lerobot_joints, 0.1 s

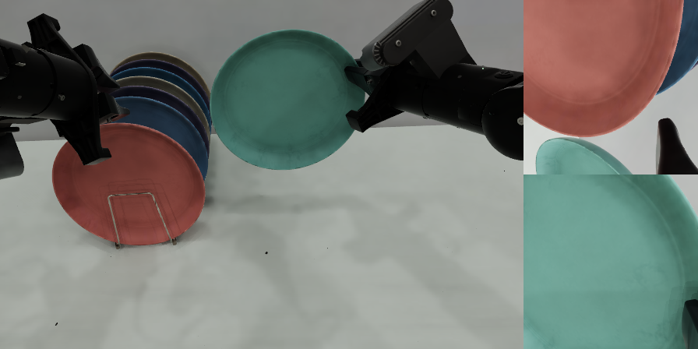R joints 16 114 -48 -13 -54 -18, 462 -108 232, 86 48 -18, 51 -76 40, 4. L joints -22 92 -40 -32 -21 -90, 403 183 235, 83 -15 -54, 56 34 76, 27. Camera 6 -1 422, 80 3 -60, 1 -100 -4
{"right_j1.pos": 15.9, "right_j2.pos": 114.1, "right_j3.pos": -48.0, "right_j4.pos": -13.4, "right_j5.pos": -54.5, "right_j6.pos": -17.6, "right_grip.pos": 4, "left_j1.pos": -22.0, "left_j2.pos": 91.7, "left_j3.pos": -39.8, "left_j4.pos": -32.0, "left_j5.pos": -20.5, "left_j6.pos": -90.5, "left_grip.pos": 27}

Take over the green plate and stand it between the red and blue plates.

{"right_j1.pos": 15.9, "right_j2.pos": 114.1, "right_j3.pos": -48.0, "right_j4.pos": -13.4, "right_j5.pos": -54.5, "right_j6.pos": -17.6, "right_grip.pos": 0, "left_j1.pos": -28.9, "left_j2.pos": 94.7, "left_j3.pos": -44.4, "left_j4.pos": -40.9, "left_j5.pos": -25.7, "left_j6.pos": -87.8, "left_grip.pos": 28}
